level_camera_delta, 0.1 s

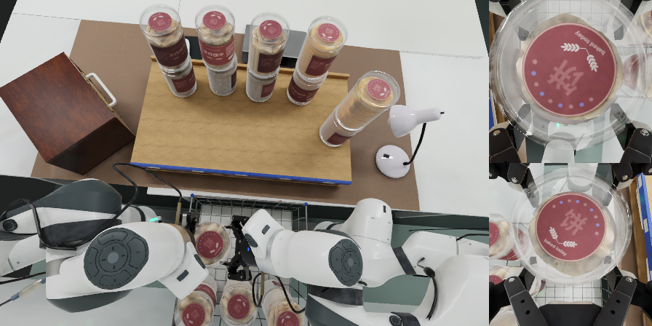R -27 662 -41, -60 80 2, 7 2 100, 85. L -105 650 -35, 11 99 -1, -7 0 -100, 83. Camera 970, 4 96 27, 100 -4 0

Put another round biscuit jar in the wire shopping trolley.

R488514476502501510490 L525520475498500488490
